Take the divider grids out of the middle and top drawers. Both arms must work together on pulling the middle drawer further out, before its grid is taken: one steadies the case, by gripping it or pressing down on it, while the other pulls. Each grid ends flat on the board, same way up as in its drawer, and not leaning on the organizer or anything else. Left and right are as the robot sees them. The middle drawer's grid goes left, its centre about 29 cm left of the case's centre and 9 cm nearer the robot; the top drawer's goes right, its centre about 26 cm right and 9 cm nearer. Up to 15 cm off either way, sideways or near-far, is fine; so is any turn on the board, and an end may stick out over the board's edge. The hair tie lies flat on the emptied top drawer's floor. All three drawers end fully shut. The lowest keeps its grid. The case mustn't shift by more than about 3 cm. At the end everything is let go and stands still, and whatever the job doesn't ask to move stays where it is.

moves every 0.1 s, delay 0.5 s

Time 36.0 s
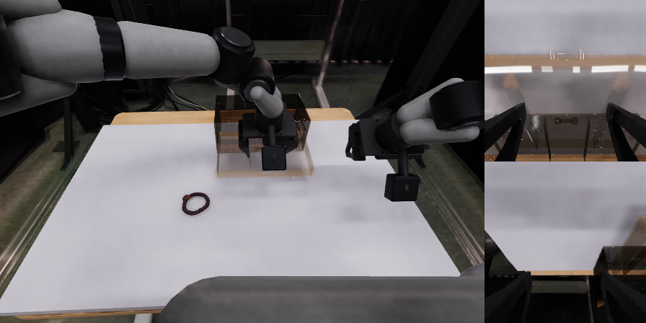C547 R563590341498587549400500497060e622545254 L514599347501599512400501498072e442520296

L459499496503497501500
L460499496504498501500
L460497498504498501500
L461497498504497501500
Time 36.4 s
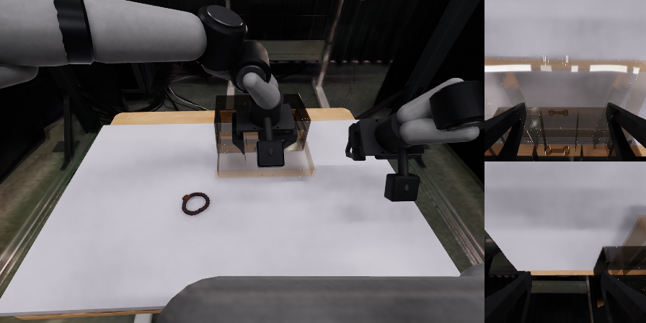C547 R563590341498587549400500497060e622545254 L509590343500599514400501496072e437514290

R493501497 L460500498503497501500
R485501495 L461500499503498500500
R480503492 L462500501504498500500
R474504491 L462502501503497501500
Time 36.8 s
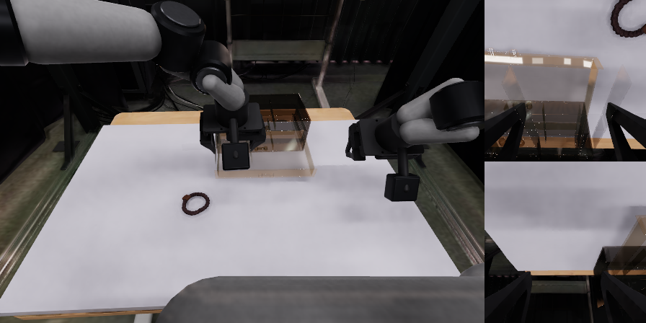C547 R563590341498587549400500497060e622545254 L493590342498598519400500491072e430511280

R468503490 L463503501502498501500
R465503488e493489517 L462503503503498501500
R465507487 L460504506503496501500
R465513485497499500500 L460506505503496501500
